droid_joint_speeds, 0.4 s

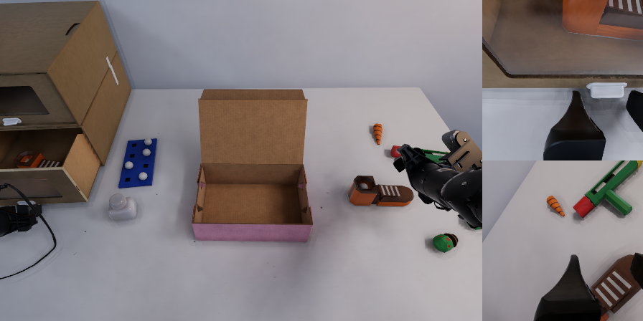R joints -1 86 -38 48 -8 7, 389 -323 98, 75 -15 -64, -58 -62 -53, 54. L joints 46 110 -49 84 -35 -47, 352 526 17, 73 2 -68, 3 -100 0, 51. Camera 10 31 575, 65 1 -76, -1 -100 -1

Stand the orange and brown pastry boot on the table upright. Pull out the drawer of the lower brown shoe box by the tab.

[-0.35, 0.21, -0.37, -0.30, 0.55, 0.54, 0.45, 0.00, 0.00, 0.00, 0.03, 0.01, -0.04, 0.48]
